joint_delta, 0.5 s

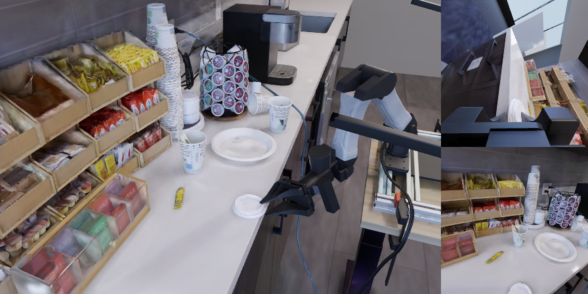R joints 55 135 49 73 -4 -70, 321 412 13, 50 84 -22, 41 -1 91, 37. Camera 119 1219 681, 33 -80 -50, -92 -38 0

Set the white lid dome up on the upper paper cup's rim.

R501500500500500500490
